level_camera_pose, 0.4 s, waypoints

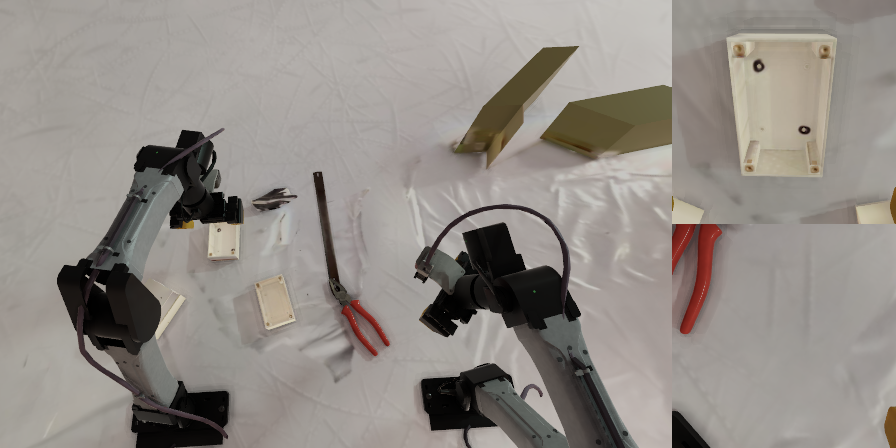R 200 704 155, -27 94 19, 57 0 82, 93. L -286 767 334, -1 100 0, 100 1 8, 93. Camera 886, 0 92 39, 100 0 0
R550676289473594519557500582093 L429692334499600500600501508093

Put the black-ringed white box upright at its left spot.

R550676289473594519557500582094 L428713333499600499600501509094
